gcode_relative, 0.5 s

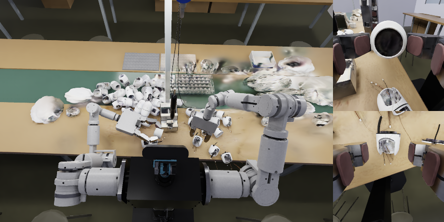R 396 -243 121, 0 -1 -100, -41 -91 1, 91. L 384 38 187, -26 -94 -20, -96 27 0, 47. Camera -190 8 1415, 52 -1 -85, 2 -100 2

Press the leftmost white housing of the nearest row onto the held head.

T1 G91 G1 X0.7 Y1.0 Z-58.3 A0.0 B0.2 C-0.3 S90.7
T2 G91 G1 X0.1 Y-0.1 Z0.3 A0.0 B0.0 C0.0 S31.2
